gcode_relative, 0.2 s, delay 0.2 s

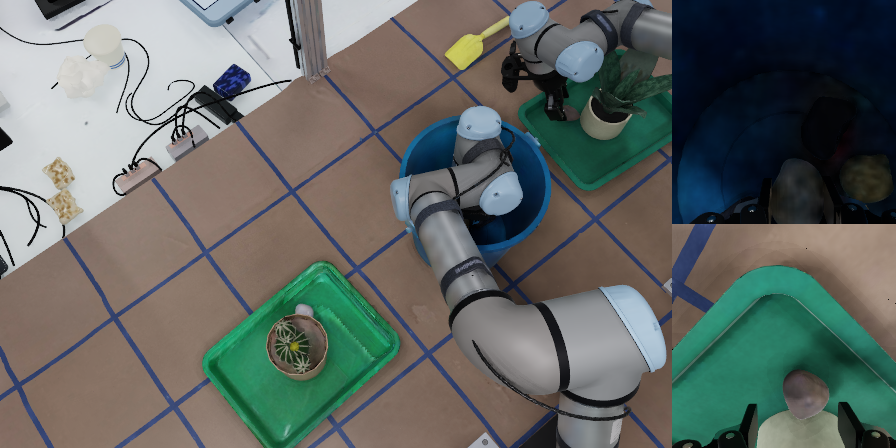R 553 -363 55, -34 -28 -90, 65 -76 0, 59. L 479 11 56, -19 15 -97, 70 71 -2, 37. Camera 158 520 1454, 32 -20 -93, -61 -79 -4

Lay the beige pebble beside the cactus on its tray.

T1 G91 G1 X1.1 Y29.0 Z31.0 A2.5 B0.7 C4.7 S58.2
T2 G91 G1 X-3.6 Y10.6 Z37.9 A-0.5 B-1.1 C-0.1 S0.0
